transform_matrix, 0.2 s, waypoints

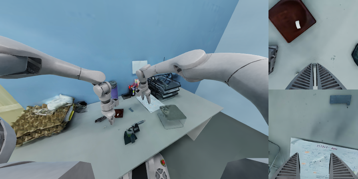R 504 -100 98, 16 -19 -97, 77 64 0, 79. L 277 212 49, 1 0 -100, -55 -83 -1, 7. Base. Camera -120 26 603, 86 0 -50, -1 -100 -1
right matrix: -0.619 0.769 0.159 0.504 0.745 0.639 -0.191 -0.100 -0.248 0.000 -0.969 0.098; gripper: 0.079
left matrix: 0.835 -0.550 0.011 0.277 -0.550 -0.835 0.002 0.212 0.008 -0.008 -1.000 0.049; gripper: 0.007
base: 0.000 0.000 0.000

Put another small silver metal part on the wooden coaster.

right matrix: -0.612 0.776 0.153 0.503 0.752 0.631 -0.193 -0.099 -0.246 -0.003 -0.969 0.098; gripper: 0.080
left matrix: 0.833 -0.553 -0.002 0.275 -0.553 -0.833 0.001 0.213 -0.002 0.000 -1.000 0.049; gripper: 0.002
base: 0.000 0.000 0.001
